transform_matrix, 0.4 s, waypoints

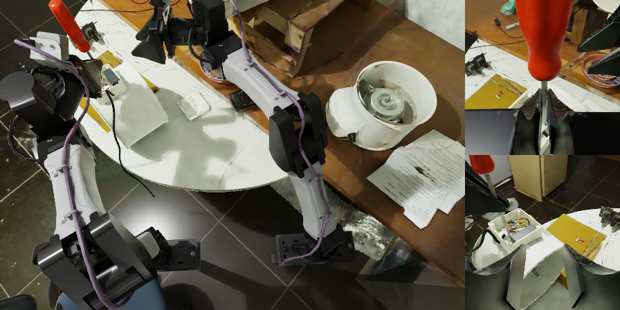R 460 221 293, 8 100 -1, 100 -8 -2, 45. L 400 309 301, 97 -23 -2, -23 -97 1, 5. Camera -44 24 798, 38 -2 -92, -5 -100 0
right matrix: 0.021 0.997 0.076 0.460 0.004 -0.076 0.997 0.221 1.000 -0.021 -0.006 0.293; gripper: 0.045
left matrix: 0.020 -0.226 0.974 0.400 0.005 -0.974 -0.227 0.309 1.000 0.009 -0.018 0.301; gripper: 0.005

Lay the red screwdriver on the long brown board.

right matrix: 0.022 0.997 0.076 0.460 0.005 -0.076 0.997 0.221 1.000 -0.022 -0.007 0.293
left matrix: 0.028 -0.264 0.964 0.400 0.003 -0.964 -0.264 0.309 1.000 0.010 -0.027 0.300; gripper: 0.000
